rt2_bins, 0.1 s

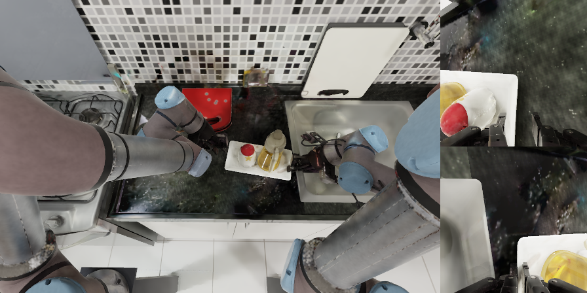R 415 -259 160, 8 49 -86, 15 85 50, 8. L 476 6 192, -8 -49 -87, 13 86 -49, 34. Camera 74 -4 948, 48 1 -87, 1 -100 -1

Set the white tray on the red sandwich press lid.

0 128 128 128 128 128 128 255 128 128 128 128 129 128 156
